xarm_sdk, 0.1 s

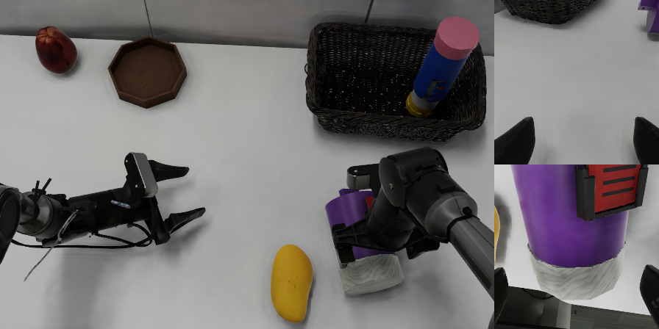R 269 -186 105, -17 0 -99, 22 -97 -4, 98. L 369 105 44, 41 -83 -38, -90 -44 -1, 70. Camera 16 -16 951, 41 3 -91, 7 -100 0
right.set_servo_cartesian([268.5, -185.7, 104.8, -177.7, 9.3, 13.1])
right.set_gripper_position(833)
left.set_servo_cartesian([368.7, 104.8, 43.8, -179.1, -67.4, -64.6])
left.set_gripper_position(593)

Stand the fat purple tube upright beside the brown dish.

right.set_servo_cartesian([266.0, -187.6, 99.7, -178.5, 10.7, 14.3])
right.set_gripper_position(844)
left.set_servo_cartesian([368.8, 104.8, 43.7, -179.1, -67.2, -64.6])
left.set_gripper_position(595)
